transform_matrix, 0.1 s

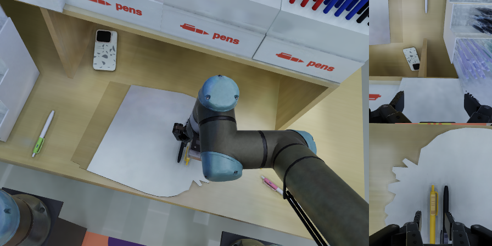R 295 -95 57, 0 0 -100, 5 100 0, 37. L 382 348 423, 48 -1 -88, 4 100 0, 87. Camera 0 0 866, 40 -7 -91, 17 -97 15
right matrix: -0.999 0.051 -0.002 0.295 0.051 0.999 0.003 -0.095 0.002 0.003 -1.000 0.057; gripper: 0.037
left matrix: -0.875 0.036 0.482 0.382 0.033 0.999 -0.014 0.348 -0.482 0.004 -0.876 0.423; gripper: 0.087

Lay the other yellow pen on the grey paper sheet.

right matrix: -0.993 0.121 0.016 0.315 0.121 0.993 0.005 -0.132 -0.015 0.007 -1.000 0.064
left gripper: 0.088
